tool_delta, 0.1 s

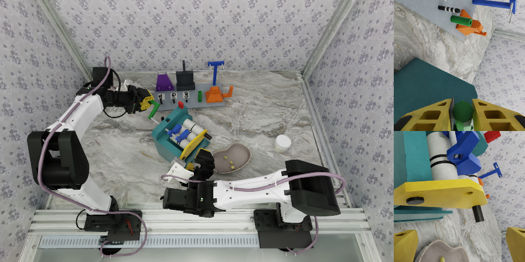R -9 691 291, -5 32 95, 48 -82 30, 76. L -184 653 519, 77 52 37, 38 -84 39, 15. Camera 855, -1 86 50, 100 1 0

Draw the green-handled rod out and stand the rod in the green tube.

R500500500500500500499 L524496492499502497485
